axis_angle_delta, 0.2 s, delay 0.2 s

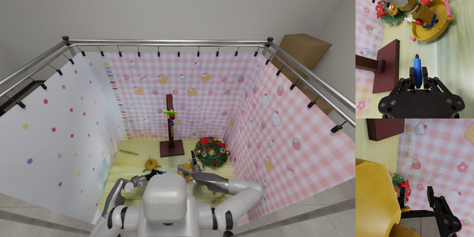R 465 -156 147, 95 9 -31, 29 18 94, 38. L 317 91 121, 48 -77 -42, -73 -9 -67, 12. Camera -113 -31 1173, 69 0 -72, 0 -100 1

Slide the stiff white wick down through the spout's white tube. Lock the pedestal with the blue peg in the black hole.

right position: 0.3 -2.6 0.2; rotation: 0.67 -0.22 -0.71 18.5; gripper: 3.8
left position: 0.5 -5.5 0.0; rotation: 0.60 -0.48 -0.65 18.8; gripper: 0.0
